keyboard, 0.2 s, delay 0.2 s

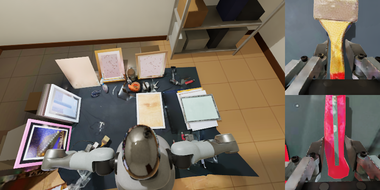R 456 1474 65, -2 98 21, 99 -1 13, 30. L -478 1444 1, 27 92 29, 86 -9 -50, 25. Camera 1523, -1 92 39, 100 1 0

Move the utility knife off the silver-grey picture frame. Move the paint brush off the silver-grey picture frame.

R> f7 x30 L> f14 s1 x25
